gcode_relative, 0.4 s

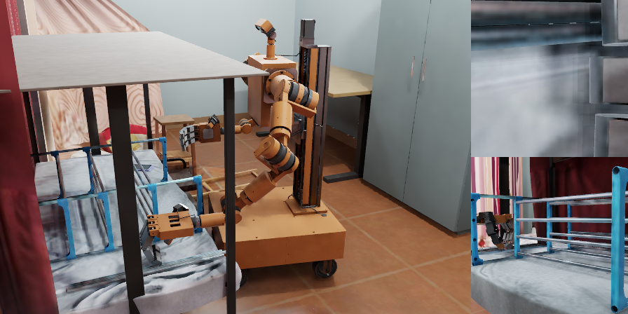R 321 -323 216, -5 99 12, -59 -12 80, 114, tips -130 -31 146, -225 -161 109, -204 -194 105, -174 -219 94. L 589 578 40, -8 -24 -97, 63 74 -24, 35, tips -134 61 127, -131 103 125, -106 129 125, -83 154 111. Base. Camera 589 2127 964, -17 -92 -34, -98 18 0

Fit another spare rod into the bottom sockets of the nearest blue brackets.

T1 G91 G1 X0.0 Y0.0 Z0.0 A0.0 B0.0 C0.0 S113.6
T2 G91 G1 X-20.0 Y-4.3 Z-1.9 A0.0 B0.2 C-0.1 S34.4
